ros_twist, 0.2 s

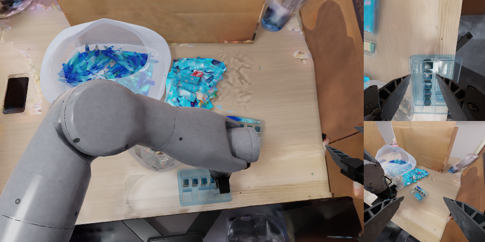R 251 -394 330, 74 31 -59, 40 -92 2, 82. L 259 -145 63, -1 4 -100, -100 1 1, 54. Camera 94 -31 848, 41 -4 -91, -10 -99 0

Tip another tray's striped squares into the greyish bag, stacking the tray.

right_twist: {linear: {x: 0.000, y: 0.000, z: 0.000}, angular: {x: 0.00, y: 0.00, z: 0.00}}
right_gripper: {position: 0.082}
left_twist: {linear: {x: 0.001, y: 0.002, z: -0.011}, angular: {x: 0.00, y: 0.00, z: 0.00}}
left_gripper: {position: 0.049}
